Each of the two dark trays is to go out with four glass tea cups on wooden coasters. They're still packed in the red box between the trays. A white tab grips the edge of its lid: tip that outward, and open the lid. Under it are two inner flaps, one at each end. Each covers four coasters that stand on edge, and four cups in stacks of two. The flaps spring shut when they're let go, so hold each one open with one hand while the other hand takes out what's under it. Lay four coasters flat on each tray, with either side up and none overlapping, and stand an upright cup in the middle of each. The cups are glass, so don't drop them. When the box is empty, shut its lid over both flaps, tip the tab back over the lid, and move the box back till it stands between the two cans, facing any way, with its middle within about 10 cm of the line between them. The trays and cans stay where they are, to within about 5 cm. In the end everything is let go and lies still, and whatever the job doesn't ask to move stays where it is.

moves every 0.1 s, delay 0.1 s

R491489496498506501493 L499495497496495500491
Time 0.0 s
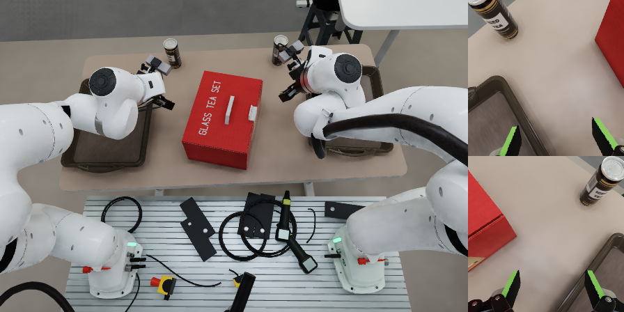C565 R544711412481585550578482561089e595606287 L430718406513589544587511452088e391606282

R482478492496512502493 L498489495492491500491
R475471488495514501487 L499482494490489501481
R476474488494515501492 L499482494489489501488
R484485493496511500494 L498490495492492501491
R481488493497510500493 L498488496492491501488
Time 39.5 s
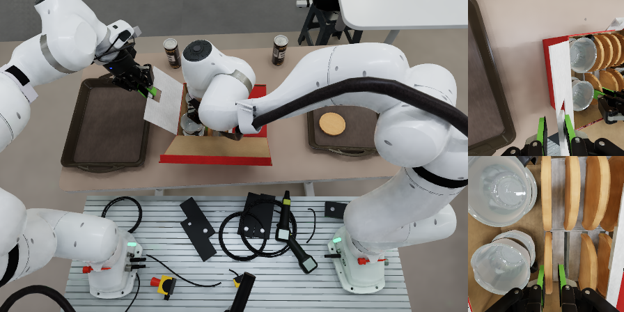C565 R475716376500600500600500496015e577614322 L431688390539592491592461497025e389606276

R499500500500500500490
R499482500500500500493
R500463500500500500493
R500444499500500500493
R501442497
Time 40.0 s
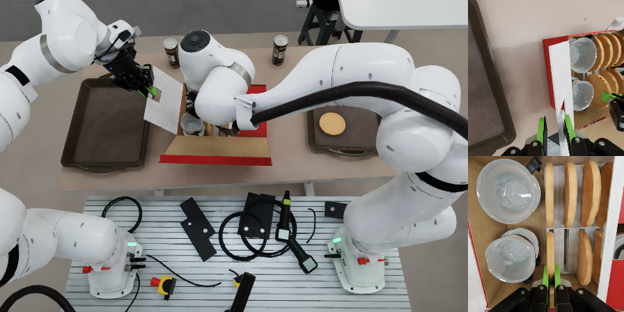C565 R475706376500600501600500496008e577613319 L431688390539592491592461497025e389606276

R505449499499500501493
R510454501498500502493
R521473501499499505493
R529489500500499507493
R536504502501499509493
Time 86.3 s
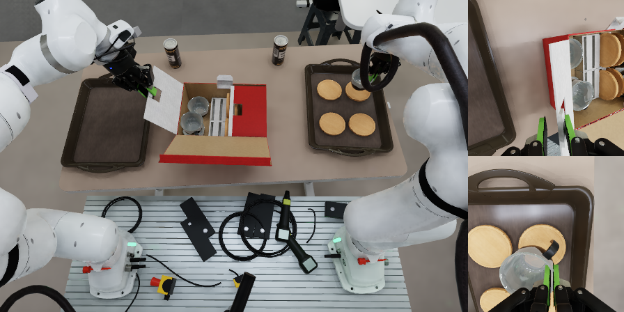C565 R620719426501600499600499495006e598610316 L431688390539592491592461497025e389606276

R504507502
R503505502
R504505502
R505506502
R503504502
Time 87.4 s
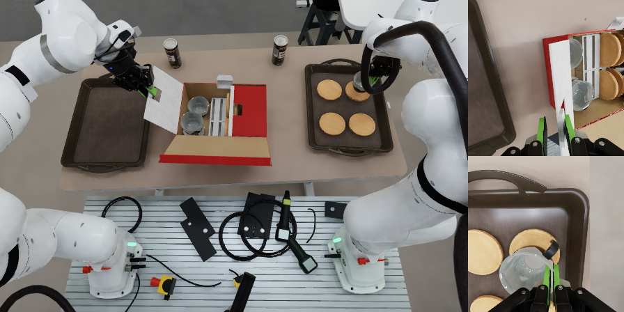C565 R623723427500600500600500495006e599611319 L431688390539592491592461497025e389606276

hold
R499506499500501500495
R499513499
R499515499
R500511501
R500504501
R500502500
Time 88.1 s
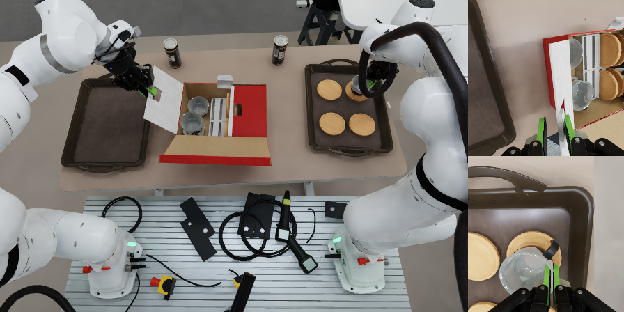C565 R622727427500600500600500494006e599611321 L431688390539592491592461497025e389606276

R500503500500500500519
R500503500500500500519
R499484500500500500518
R498464500500500500508
R482453493
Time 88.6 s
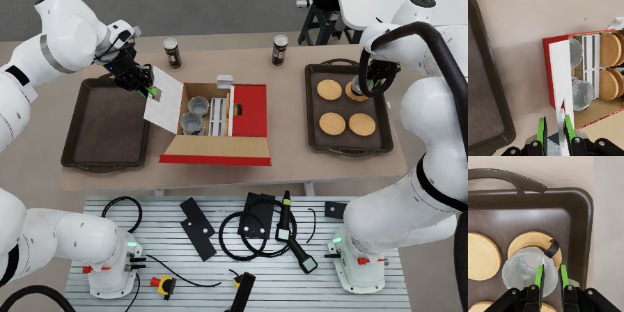C565 R622724427500600500600500494025e599611319 L431688390539592491592461497025e389606276

R467460487
R455471486
R457472486
R465476486
R470483488
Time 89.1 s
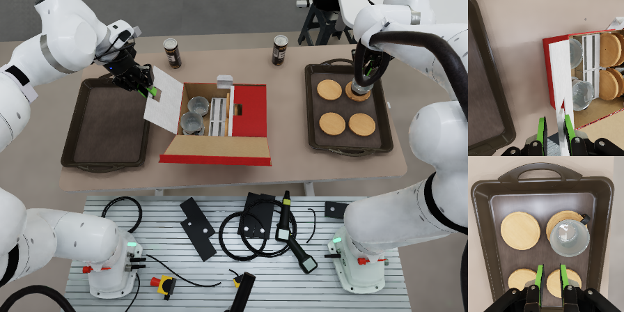C565 R604704421500600500600500495025e597607305 L431688390539592491592461497025e389606276

R472491490
R469492490
R467494488
R468496488
R469501489
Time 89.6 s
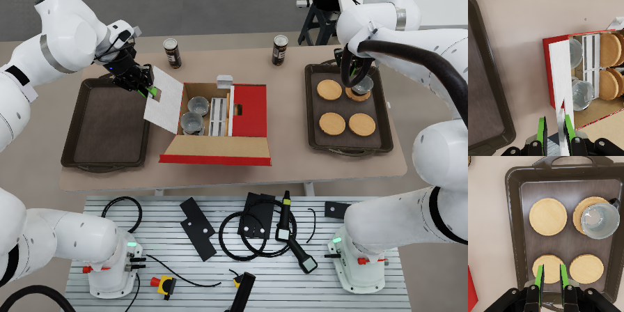C565 R588698416500600500600500495025e595606298 L431688390539592491592461497025e389606276

R468502490
R467502489
R467501489
R467501489
R467502489
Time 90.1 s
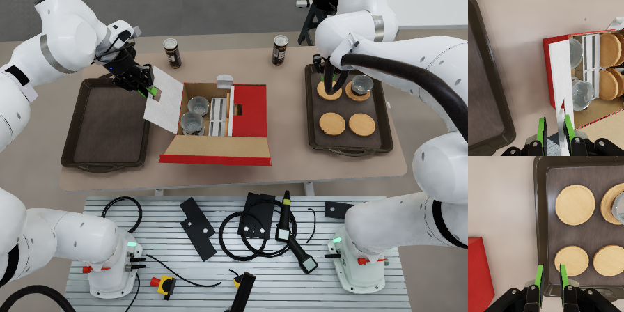C565 R570699410500600500600500495025e594606295 L431688390539592491592461497025e389606276

R467502489
R467502490
R467502490
R467502490
R467502490
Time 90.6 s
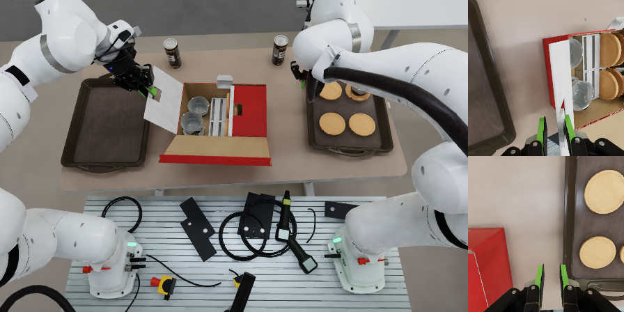C565 R553699404500600500600500495025e592606294 L431688390539592491592461497025e389606276

R467502490
R467502491
R467502491
R466502491500499500500
R466502491
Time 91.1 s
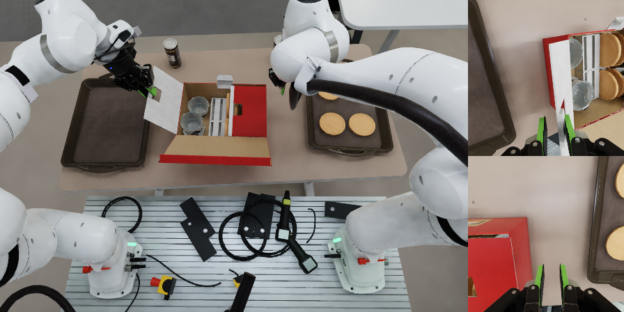C565 R536699398500600500600500495025e590606294 L431688390539592491592461497025e389606276

R466502491
R467502491
R467502491
R467502491
R467503491
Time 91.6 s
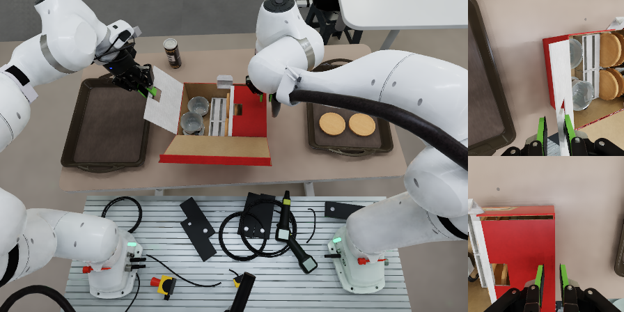C565 R519700392500600500600500496025e587606297 L431688390539592491592461497025e389606276

R467503490
R467502490
R467502491
R467502491
R467502491
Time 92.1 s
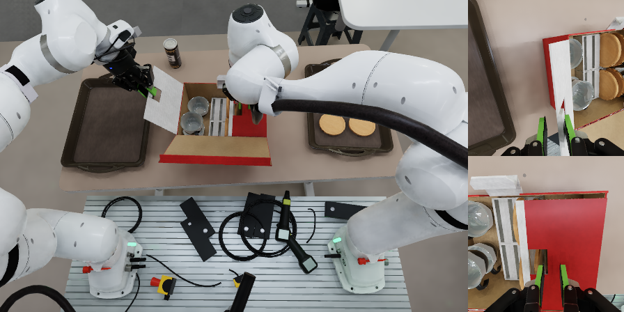C565 R501701386499600500600501496025e583607302 L431688390539592491592461497025e389606276

R467502491
R467502491
R467502491
R468502491
R481501495
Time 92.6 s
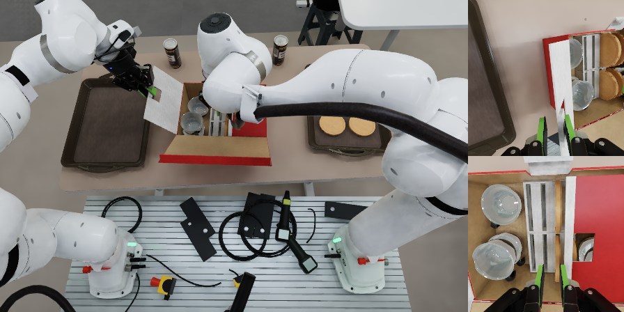C565 R484702380499600500600501496025e578610309 L431688390539592491592461497025e389606276

R485502496
R485501497
R480502494
R486502497
R491504500
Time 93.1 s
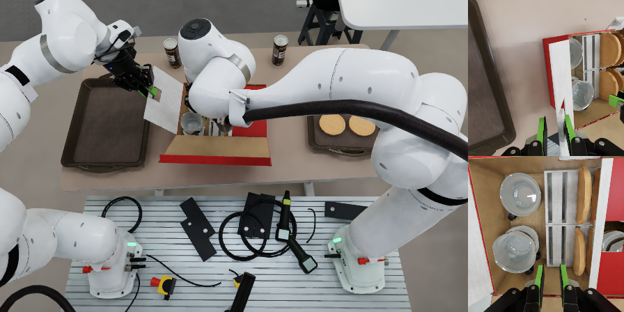C565 R475702377500600500600500496025e574612313 L431688390539592491592461497025e389606276

R492505500
R492507499
R493506501
R494505501
R493505500
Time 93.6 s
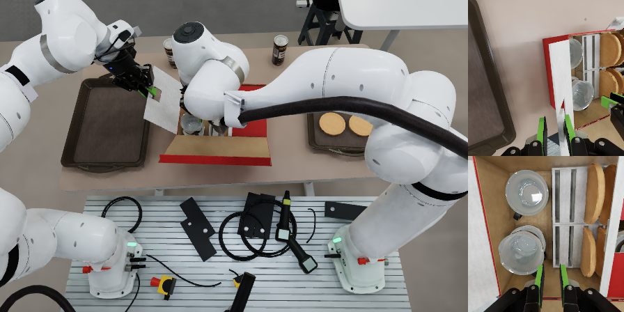C565 R471704377500600500600500496025e572613315 L431688390539592491592461497025e389606276

R493506500
R496504501
R498502501
hold
hold
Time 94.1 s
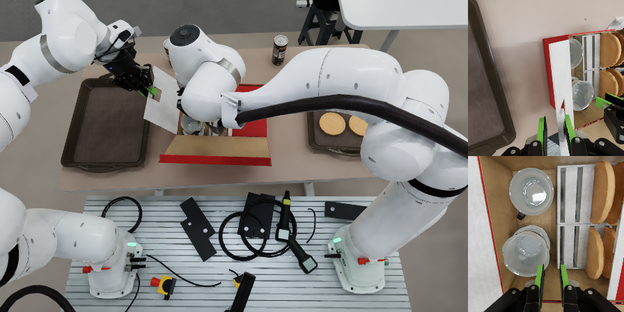C565 R469706377500600500600500496025e571614317 L431688390539592491592461497025e389606276

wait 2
R498499503
R496497506
R496499507
R497504506
R497506504
